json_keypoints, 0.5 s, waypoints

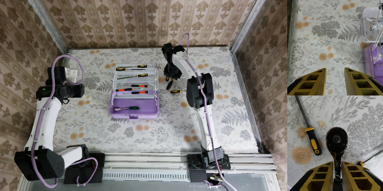R 463 -159 59, 9 -10 -99, -45 -89 5, 11. L 300 328 209, 57 0 -82, -2 -100 -1, 25. Camera -150 -38 954, 48 5 -87, 2 -100 -5
{"right": {"points": [452.2, -146.9, 178.0, 469.9, -145.3, 58.3, 455.8, -172.9, 59.9]}, "left": {"points": [231.8, 328.5, 308.2, 299.4, 305.5, 209.1, 300.2, 350.7, 209.5]}}

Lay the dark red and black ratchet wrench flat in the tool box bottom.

{"right": {"points": [429.2, -145.1, 266.2, 449.7, -134.8, 147.9, 448.2, -154.7, 147.6]}, "left": {"points": [231.9, 328.4, 308.0, 299.4, 305.2, 209.0, 300.2, 350.8, 209.3]}}
